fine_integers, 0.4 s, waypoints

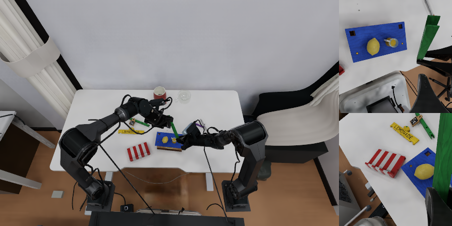R 258 -58 189, 29 75 -59, 77 -55 -33, 11. L 278 9 303, 6 -48 -88, -19 -87 46, 29. Camera -135 -16 1090, 52 1 -85, 1 -100 -1
25762,-5835,18863,-21537,-8977,-8195,1136,27797,860,30301,26380,-2324,1402,2947

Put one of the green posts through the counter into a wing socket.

24410,-4619,20081,-20082,-9386,-8180,0,27797,860,30301,26380,-2324,1402,2972
